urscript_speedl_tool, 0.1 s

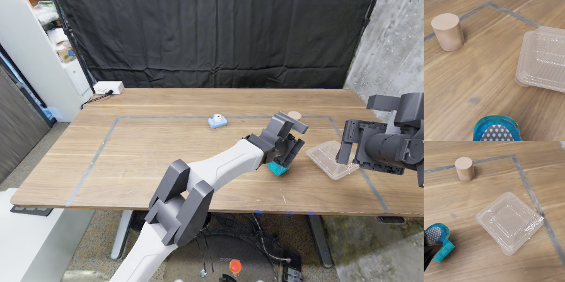R 354 402 310, 21 67 72, 96 -1 -27, 73. L 240 552 451, 62 56 55, 66 -1 -75, 48. Camera 625, -1 72 69, 100 1 0

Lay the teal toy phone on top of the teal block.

speedl(in_tool([0.000, 0.000, 0.000, 0.00, 0.00, 0.00]), a=5) # right
rq_move(4) # right
speedl(in_tool([0.000, 0.000, 0.000, 0.00, 0.00, 0.00]), a=5) # left
rq_move(217) # left
